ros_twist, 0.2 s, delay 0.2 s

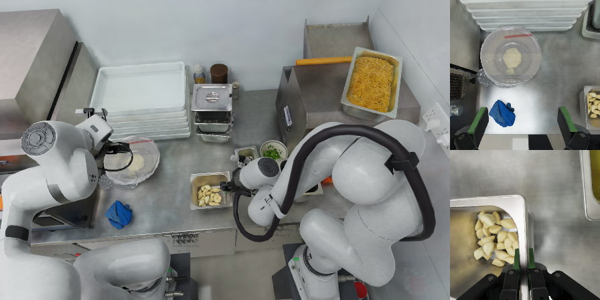R 301 -5 88, 19 37 -91, -1 -93 -37, 12. L 345 376 395, 47 1 -89, 0 -100 -1, 91. Camera -123 23 1099, 53 -3 -85, -8 -100 -2

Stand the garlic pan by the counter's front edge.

right_twist: {linear: {x: 0.000, y: 0.002, z: -0.019}, angular: {x: 0.00, y: 0.00, z: 0.00}}
right_gripper: {position: 0.000}
left_twist: {linear: {x: 0.000, y: 0.000, z: 0.000}, angular: {x: 0.00, y: 0.00, z: 0.00}}
left_gripper: {position: 0.091}
